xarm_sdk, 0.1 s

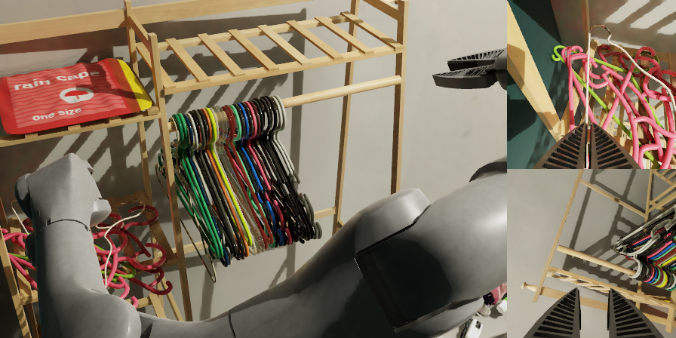R 366 -262 394, 91 5 -40, -16 96 -23, 37. L 697 357 67, 61 2 -79, 0 -100 -3, 4. Camera -220 573 824, 68 -50 -54, -59 -81 0
right.set_servo_cartesian([366.5, -261.9, 394.1, -150.5, 62.6, -144.0])
right.set_gripper_position(263)
left.set_servo_cartesian([696.9, 357.2, 66.7, -177.8, -37.9, -1.6])
left.set_gripper_position(30)

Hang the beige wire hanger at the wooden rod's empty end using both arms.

right.set_gripper_position(271)
left.set_servo_cartesian([656.9, 352.2, 79.0, -186.1, -41.0, 5.6])
left.set_gripper_position(0)
